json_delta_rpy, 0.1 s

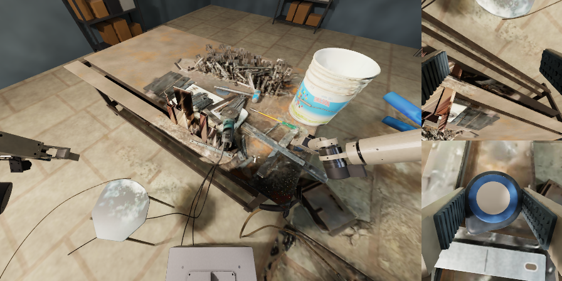R 690 -468 59, 46 -32 -83, -57 -82 0, 46. L 509 458 294, 28 1 -96, -1 100 1, 76. Base. Head 0 56. Camera 300 -2 697, 56 0 -83, 0 -100 0

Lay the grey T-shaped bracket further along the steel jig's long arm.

{"right": {"position": {"x": -1.9, "y": 1.7, "z": 5.6}, "grip": 0.00}}
